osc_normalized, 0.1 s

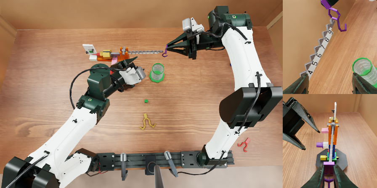R 410 -85 296, 3 96 -28, 100 -3 0, 11. L 362 36 252, 69 -69 -23, -66 -47 -58, 51. Camera 61 25 785, 32 0 -95, -2 -100 -1

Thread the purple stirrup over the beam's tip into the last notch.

[0.000, 0.000, 0.000, 0.000, 0.000, 0.000, 1.00, 0.000, 0.000, 0.000, 0.000, 0.000, 0.000, -0.08]
